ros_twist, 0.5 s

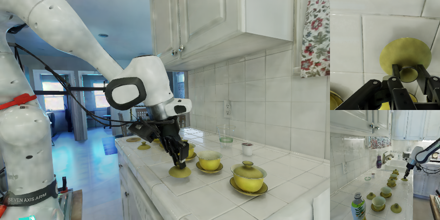R 418 -197 60, 29 2 -96, -4 100 1, 28. Camera 149 -623 280, 47 88 -9, 88 -47 -5

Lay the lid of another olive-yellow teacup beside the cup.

twist: {linear: {x: -0.001, y: -0.001, z: -0.031}, angular: {x: 0.00, y: 0.00, z: 0.00}}
gripper: {position: 0.000}
